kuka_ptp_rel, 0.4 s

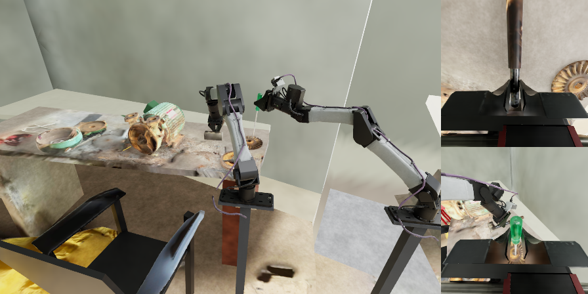R joints 54 150 137 20 0 0, 437 296 240, 58 81 11, 81 -58 -1, 22. L joints 26 135 116 -47 15 25, 487 512 42, 46 -6 -89, -5 -100 4, 21. Camera -756 289 655, 86 14 -49, 16 -99 0

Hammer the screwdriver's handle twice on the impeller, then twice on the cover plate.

R: GRIP(0.0)
L: PTP_REL {A1 -0.28, A2 0.29, A3 1.57, A4 -3.20, A5 -0.31, A6 0.14}
L: GRIP(0.0)
